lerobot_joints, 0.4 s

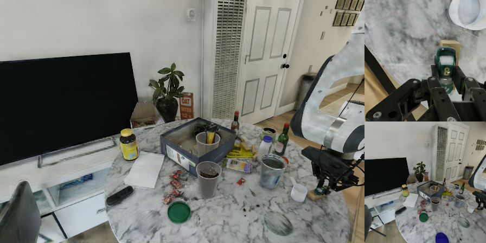R joints -14 20 8 -160 96 183 14, 247 -110 51, -1 0 -100, 90 -44 -1, 26. Camera 259 603 592, 66 -61 -45, -69 -72 -3
{"j1.pos": -13.6, "j2.pos": 19.8, "j3.pos": 7.9, "j4.pos": -159.6, "j5.pos": 95.7, "j6.pos": 182.6, "j7.pos": 13.6, "grip.pos": 29}

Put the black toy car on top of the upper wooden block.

{"j1.pos": -14.0, "j2.pos": 21.5, "j3.pos": 7.7, "j4.pos": -157.4, "j5.pos": 99.2, "j6.pos": 182.9, "j7.pos": 9.3, "grip.pos": 0}
